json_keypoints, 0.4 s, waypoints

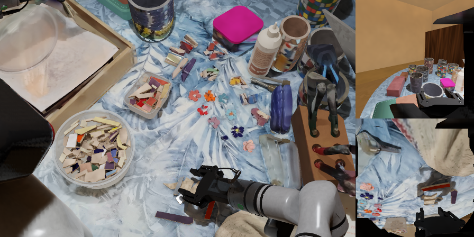R 286 -115 43, -13 70 -71, -98 -18 1, 43. L 426 311 241, 92 -29 -27, -30 -95 1, 62. Camera 70 -263 959, 31 27 -91, 65 -76 0
{"right": {"points": [301.5, -198.7, 127.4, 316.9, -109.6, 42.5, 254.7, -120.8, 43.0]}, "left": {"points": [315.7, 345.5, 273.8, 413.6, 271.6, 241.7, 438.0, 349.8, 240.9]}}

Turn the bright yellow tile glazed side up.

{"right": {"points": [299.4, -199.0, 106.8, 316.1, -108.8, 23.0, 252.8, -119.9, 23.1]}}
